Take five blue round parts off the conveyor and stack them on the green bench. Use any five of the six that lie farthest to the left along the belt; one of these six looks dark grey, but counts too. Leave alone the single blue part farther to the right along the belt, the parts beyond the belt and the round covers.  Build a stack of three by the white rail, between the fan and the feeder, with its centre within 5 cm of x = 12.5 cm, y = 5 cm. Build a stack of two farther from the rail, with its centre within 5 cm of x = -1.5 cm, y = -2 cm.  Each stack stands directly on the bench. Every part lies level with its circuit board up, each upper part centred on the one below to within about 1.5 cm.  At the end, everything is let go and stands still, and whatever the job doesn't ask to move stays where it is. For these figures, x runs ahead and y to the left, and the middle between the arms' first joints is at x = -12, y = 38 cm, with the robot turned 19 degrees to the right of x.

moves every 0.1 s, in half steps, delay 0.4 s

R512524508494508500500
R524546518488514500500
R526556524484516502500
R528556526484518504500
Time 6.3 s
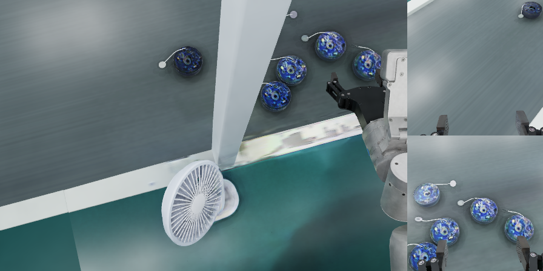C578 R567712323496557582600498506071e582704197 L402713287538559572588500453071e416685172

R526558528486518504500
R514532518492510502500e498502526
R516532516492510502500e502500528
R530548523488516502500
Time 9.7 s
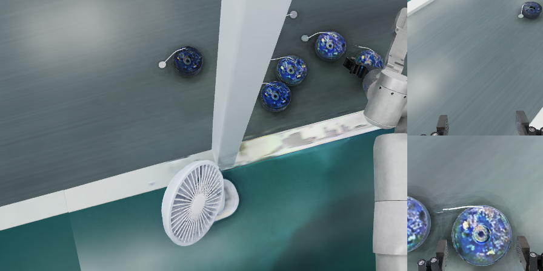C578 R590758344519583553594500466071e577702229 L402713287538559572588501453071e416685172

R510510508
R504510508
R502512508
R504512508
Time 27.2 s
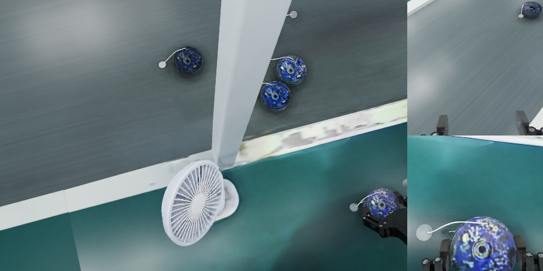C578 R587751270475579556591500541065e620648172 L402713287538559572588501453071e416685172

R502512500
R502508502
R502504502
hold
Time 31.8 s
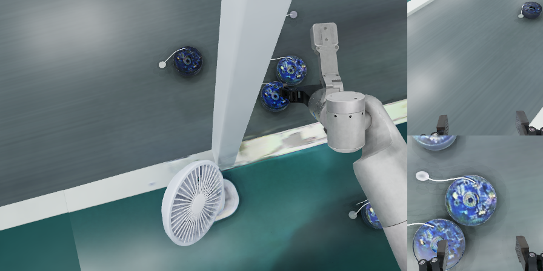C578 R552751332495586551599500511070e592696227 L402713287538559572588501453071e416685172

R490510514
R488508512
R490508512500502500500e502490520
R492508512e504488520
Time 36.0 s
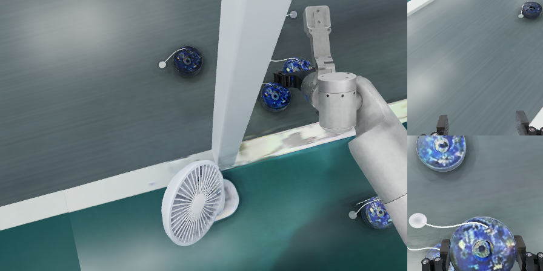C578 R550750337494586550599501511065e595691236 L402713287538559572588501453071e416685172

R531504429500494498490
R521506452
R521504454498496500490
R521500442500494500490
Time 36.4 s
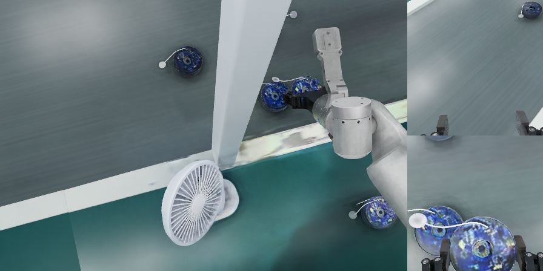C578 R553749326493586550599500514065e604688228 L402713287538559572588501453071e416685172

R531506427498494498490
R519506452
R521508454498498498490
R521508442500496500490
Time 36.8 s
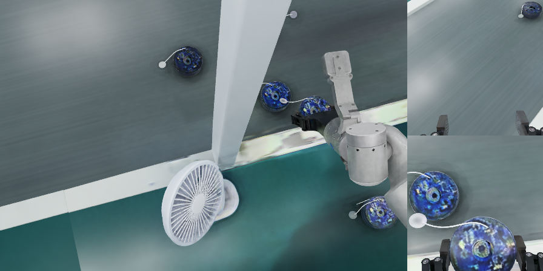C578 R557749315490586550598500518065e611683219 L402713287538559572588501453071e416685172

R527514432500494498490
R521512452
R513522464
R508528472498498500490
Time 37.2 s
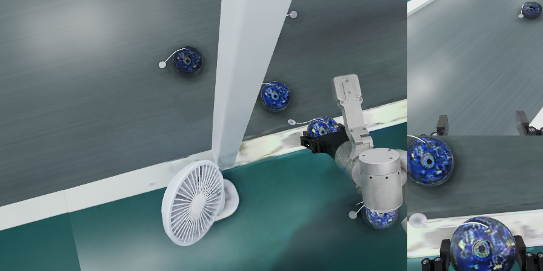C578 R561750305489586549598500521065e617677212 L402713287538559572588501453071e416685172

R508530472
R510526478
R506522480498498500490
R506516484
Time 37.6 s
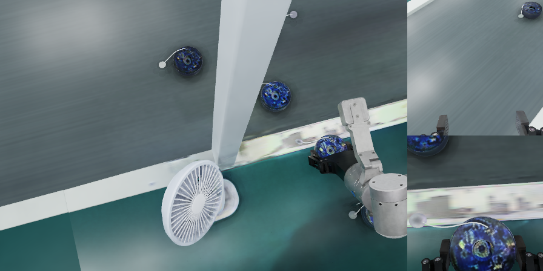C578 R564753297488586549597500523065e621671206 L402713287538559572588501453071e416685172

R506514488
R506512488
R504514490
R502516496
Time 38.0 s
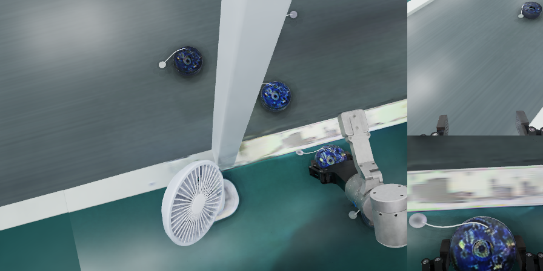C578 R565757293488587549597500525065e622669204 L402713287538559572588501453071e416685172

R500514498
R498506498
hold
hold
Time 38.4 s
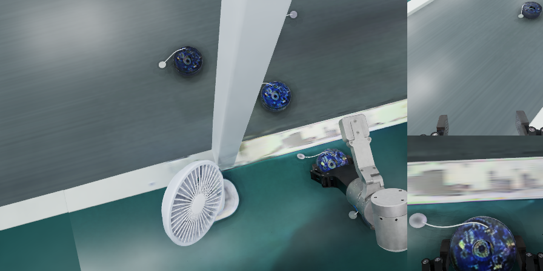C578 R566759291488587548597500525065e622669204 L402713287538559572588501453071e416685172

hold
R498504498
R500506498
R500500500
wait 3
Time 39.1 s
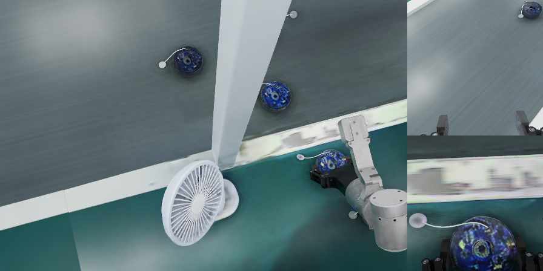C578 R566761291488587548597500525065e622670204 L402713287538559572588501453071e416685172

R500500500500500500514
R500500500500500500507
R500500500500500500505
hold
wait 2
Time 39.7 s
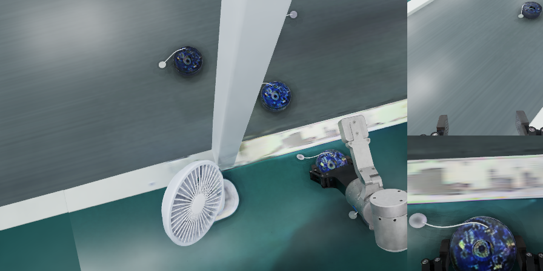C578 R566761291488587548597500525067e622670204 L402713287538559572588501453071e416685172

hold
R500484500
R500466500
R492450516
R484446528
R465458549
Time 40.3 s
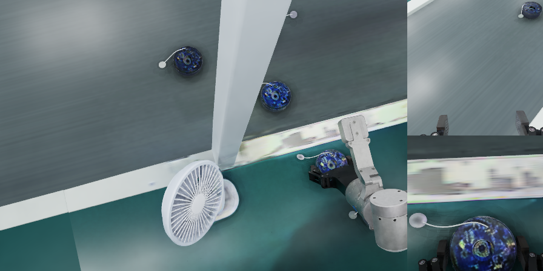C578 R566760291488587548597500525070e622669204 L402713287538559572588501453071e416685172

R455476559
R451484559
R451490559
R449496561
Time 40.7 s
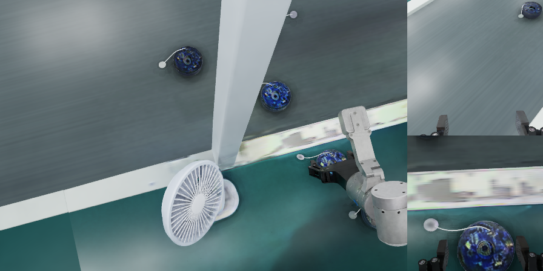C578 R564752294488587547597499525070e621670206 L402713287538559572588501453071e416685172

R449496557
R451500557
R453502557
R457502553
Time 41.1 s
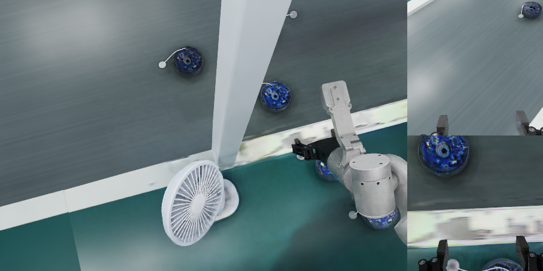C578 R555750305489587548597499525070e615680213 L402713287538559572588501453071e416685172

R469500535
R480506528
R484512526
R484512526
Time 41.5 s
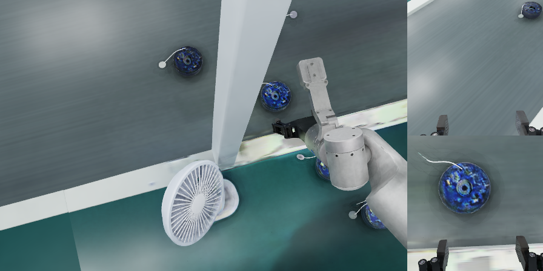C578 R546751316488587548597500525070e606687223 L402713287538559572588501453071e416685172

R486508522e494496524
R490506518e498492522
R494504516
R492504514
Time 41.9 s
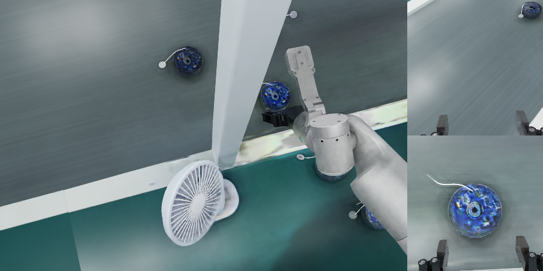C578 R542754321488587548597500525070e601690228 L402713287538559572588501453071e416685172

R490504512
R490504514
R492504512
R496500506
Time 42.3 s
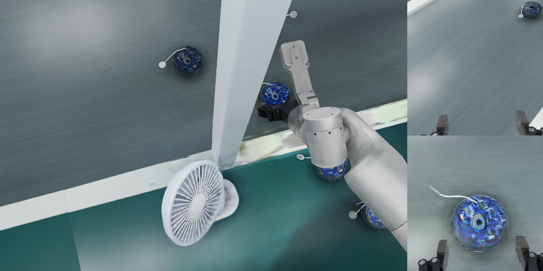C578 R541755324488587548597500525070e600689231 L402713287538559572588501453071e416685172

hold
hold
hold
R500502506
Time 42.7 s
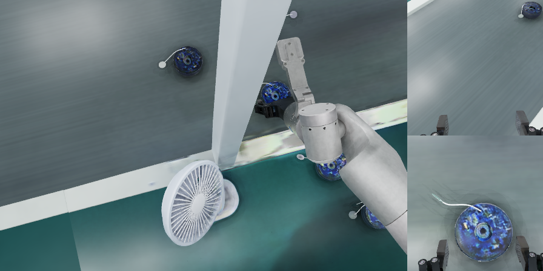C578 R539756326488587548597500525070e598690233 L402713287538559572588501453071e416685172

R502508510
R504508508
R500508506
R498510508
R496512508
R498512508
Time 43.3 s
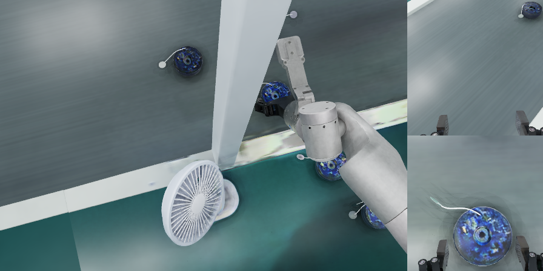C578 R539757327488587548597500525070e598690234 L402713287538559572588501453071e416685172

R498512508
R498514508
R496512508
R496510506
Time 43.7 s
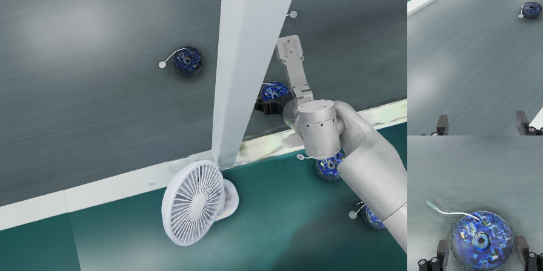C578 R539760329488587548597500525070e597690235 L402713287538559572588501453071e416685172

R498506504
hold
hold
hold
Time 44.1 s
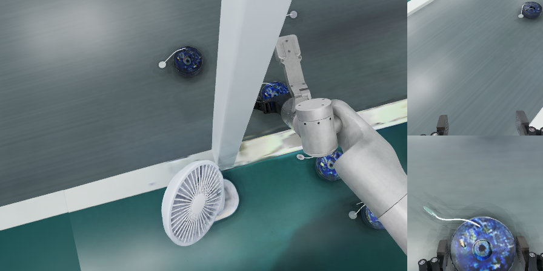C578 R539762330488587548597500525070e596690236 L402713287538559572588501453071e416685172

hold
R500500500500498500483
R500500500500498500483
R502500500500500500489
R502500500500500500489
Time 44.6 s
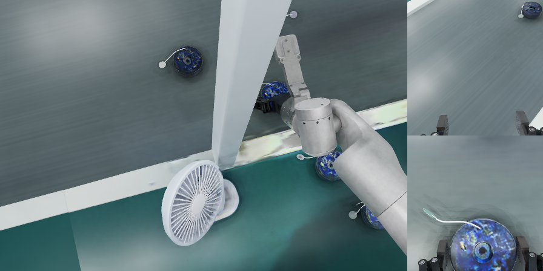C578 R539763330488587548597500525070e595690236 L402713287538559572588501453071e416685172

R502500500500500500489
R502478500
R502458500
R512438486
R525432470502498500490
R537454453502496500490
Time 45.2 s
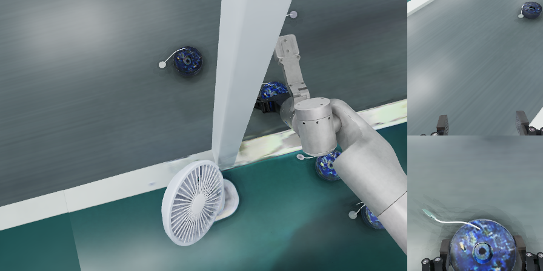C578 R539762330487587548597500525064e596690236 L402713287538559572588501453071e416685172

R541476443
R545486437498496500490
R529492460e538470473
R531496461
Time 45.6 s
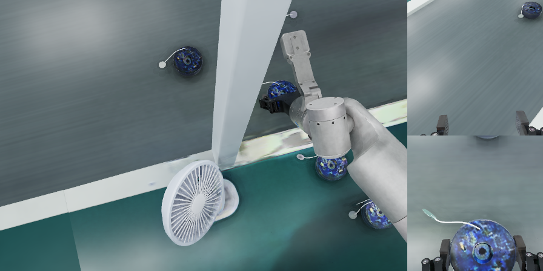C578 R542750326487586549596500526064e601687233 L402713287538559572588501453071e416685172

R535494449500496500490
R545496437
R533500459
R531504459500496498490
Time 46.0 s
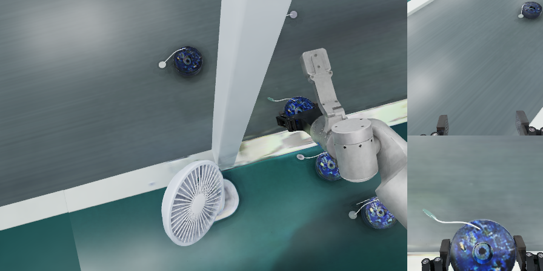C578 R549747316485586548596501528064e611682224 L402713287538559572588501453071e416685172

R535502449
R545506439498496498490
R531504457
R523516468
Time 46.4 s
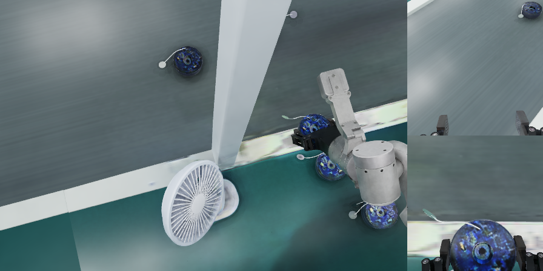C578 R555746307484586548595501530064e618674216 L402713287538559572588501453071e416685172

R516524474
R515528470
R514524476
R510520480498498500490
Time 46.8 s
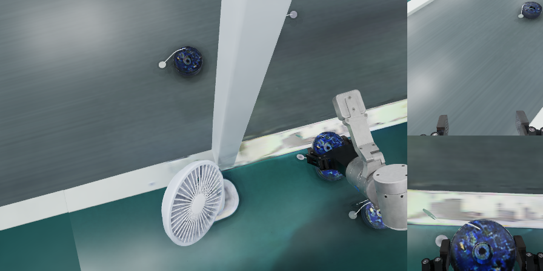C578 R562747298484586548595500532064e623666210 L402713287538559572588501453071e416685172

R508516484
R508512486
R506512488
R504514492
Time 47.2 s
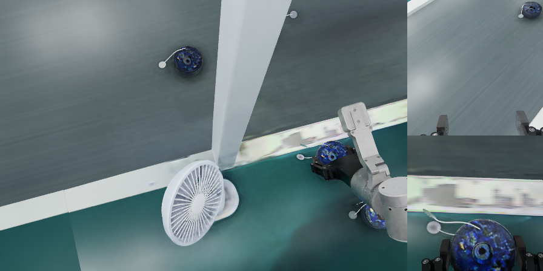C578 R564751294483586548594500533064e625663207 L402713287538559572588501453071e416685172

R500516494
R498512496
R494508496
R496504498
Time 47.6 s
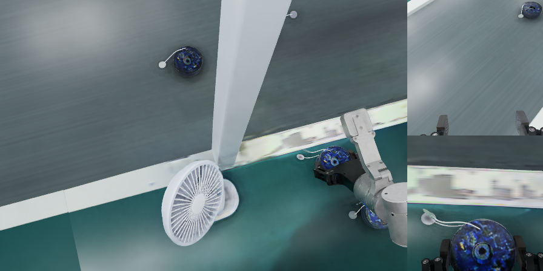C578 R566754292483586548594500533065e625662206 L402713287538559572588501453071e416685172

R496504498
R496504496
R496502496
R496502496
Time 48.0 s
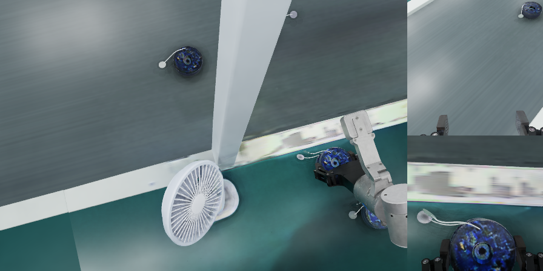C578 R566755292484586548594500533065e625662206 L402713287538559572588501453071e416685172

R496502498
R496502498
R498502498500498500514
R498502496500498500507
R500502496498500500505
hold
R502498504
R500496504
R500498504
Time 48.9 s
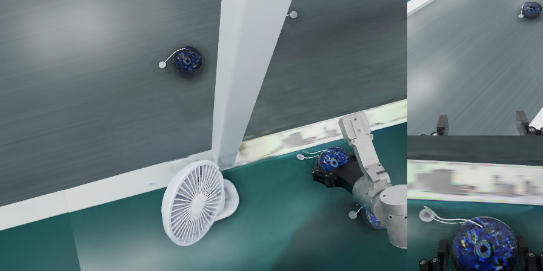C578 R566756291483587547594500534069e625663206 L402713287538559572588501453071e416685172

R500480502
R500464502
R496452520504500500500
R489450534504502500500
R477466554506504502500
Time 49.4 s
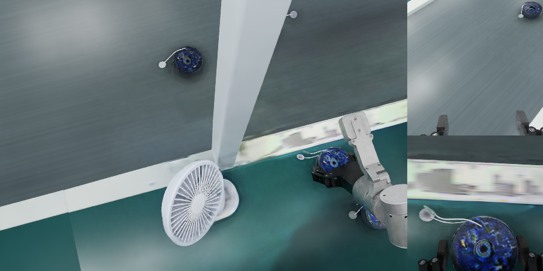C578 R566755291483587547594500534070e625662206 L402713287538559572588501453071e416685172

R467482567508504502500
R467492565506504502500
R467496567506504504500
R467500569506506504500
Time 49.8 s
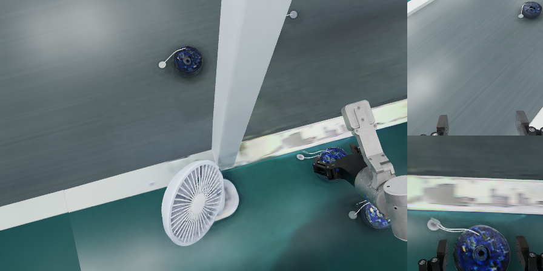C578 R564747296484586548595500533070e625662208 L402713287538559572588501453071e416685172

R467504565506504502500
R465506565506504502500
R465506565506504502500e453548539
R465504563504504502500e453544539
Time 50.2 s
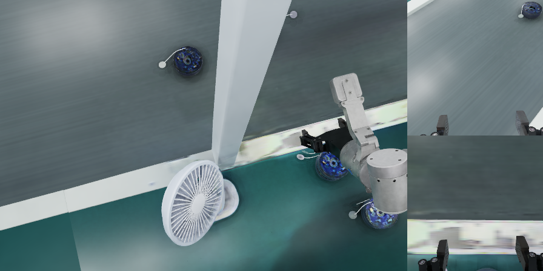C578 R559746309484584552596500529070e619672215 L402713287538559572588501453071e416685172

R463506563504504504500
R467504569506504504500
R465506563506504504500
R465504563506504502500
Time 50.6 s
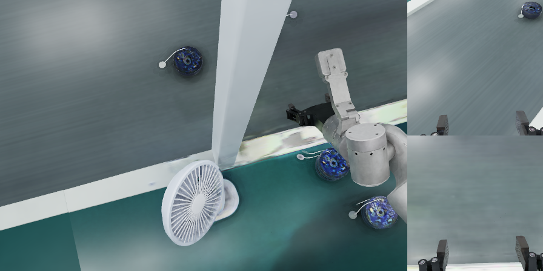C578 R553747322485581556596499526070e611681223 L402713287538559572588501453071e416685172

R463506565506504502500
R465504565506504502500
R465508563504504502500
R467510563504504502500
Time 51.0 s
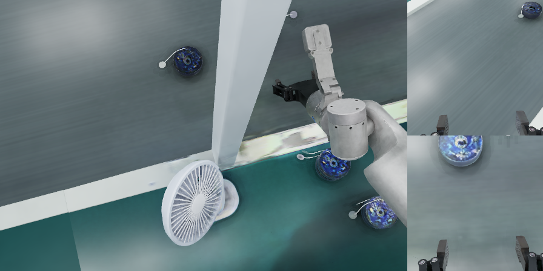C578 R547749336486579560597500523070e603687232 L402713287538559572588501453071e416685172

R469508557504502502500
R479504538
R485508530502502500500e468506517
R487512530e468506515
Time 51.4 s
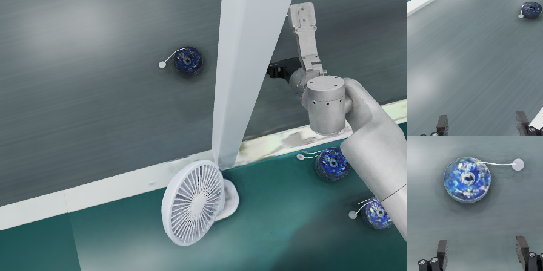C578 R541750349488577563598500519070e594689240 L402713287538559572588501453071e416685172

R482514524
R488510522502500500500
R492508518
R492508514
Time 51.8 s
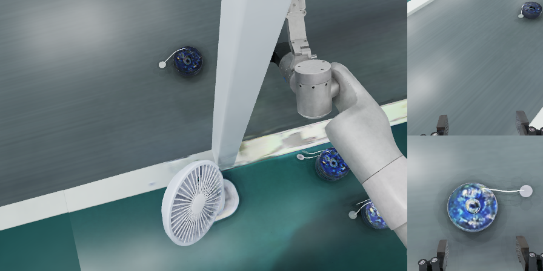C578 R538752357488575565598500518070e587689246 L402713287538559572588501453071e416685172

R494506514
R494506512502502502500
R494506512
R494508510
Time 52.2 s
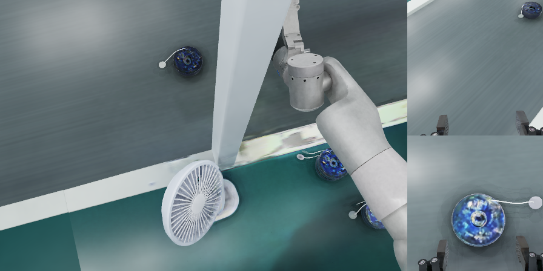C578 R536754361488575565598500518070e582689249 L402713287538559572588501453071e416685172

R496502506
hold
hold
hold
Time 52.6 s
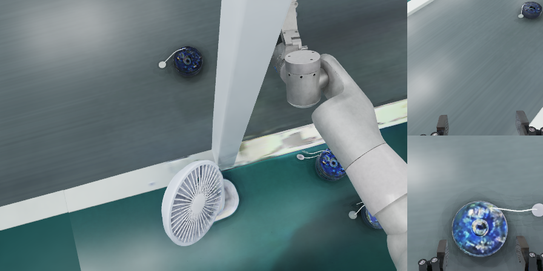C578 R535756364489574566599501516070e580689251 L402713287538559572588501453071e416685172

R496506502
R496512504
R496512506
R498510508
R498510510
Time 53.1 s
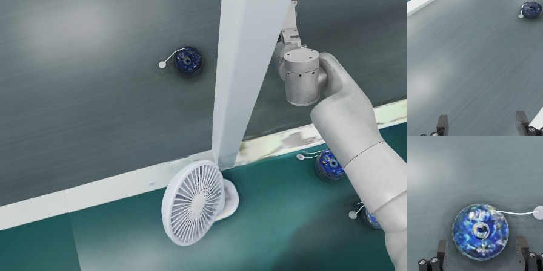C578 R535756365489574566599501516070e579688252 L402713287538559572588501453071e416685172

R498510510
R498510508
R496510510
R498512510
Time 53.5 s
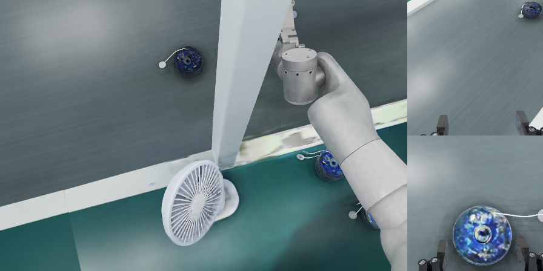C578 R534758366488574566599501517070e577688253 L402713287538559572588501453071e416685172

R496510510
R498510510
R496510510
R498506506
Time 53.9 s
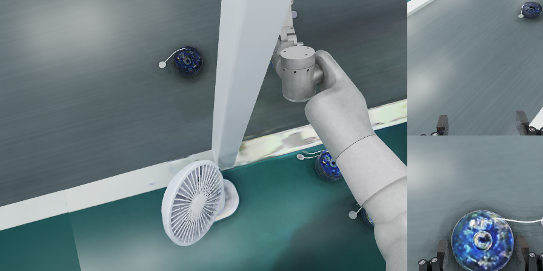C578 R534760368488574566599501517070e575687254 L402713287538559572588501453071e416685172

hold
hold
hold
R500500500500500498483
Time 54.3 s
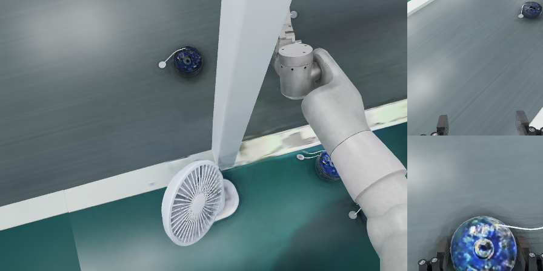C578 R534762370488574566599501517070e572687256 L402713287538559572588501453071e416685172

R500500500500500498483
R500502500500500500489
R502502500498500500489
R502500500498500500489
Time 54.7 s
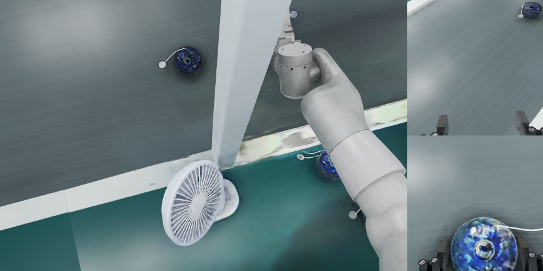C578 R534762370489574566599500517067e572686256 L402713287538559572588501453071e416685172

R500480500
R500458500
R510438480502498500490
R523432460502494500490
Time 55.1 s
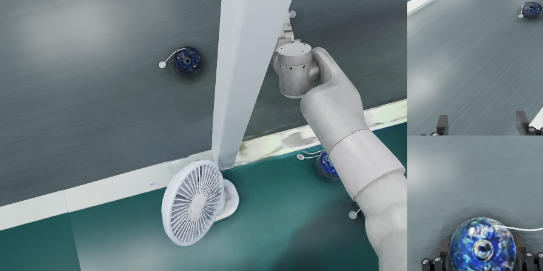C578 R533762370489574566599500517065e572686256 L402713287538559572588501453071e416685172

R533456443500492500490
R535476437500494500490
R533486433498494500490
R525494454
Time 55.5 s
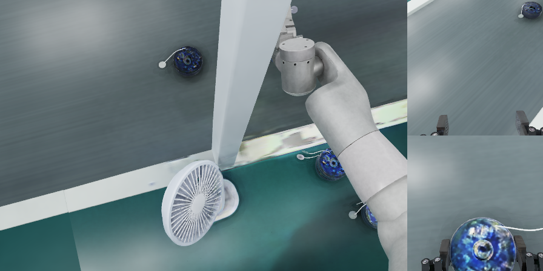C578 R533753367488574566598500518065e578687254 L402713287538559572588501453071e416685172

R527496454500494498490
R527494440500492500490
R535498431498492500490
R527500450e533500455
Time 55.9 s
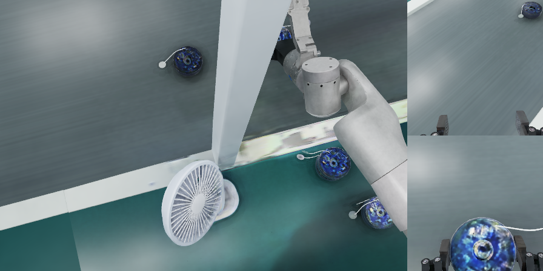C578 R539747356484574565597500523065e591688244 L402713287538559572588501453071e416685172

R525500450500494498490e531498455
R525496438500492500490
R535498431498492500490
R527498452
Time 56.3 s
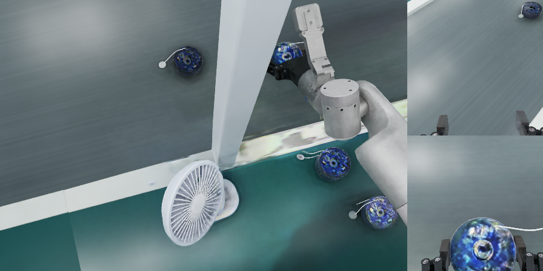C578 R543745345481574564596500528065e600687235 L402713287538559572588501453071e416685172

R525498452498496498490
R525494440500494500490
R533496431500492500490
R527502450498494498490
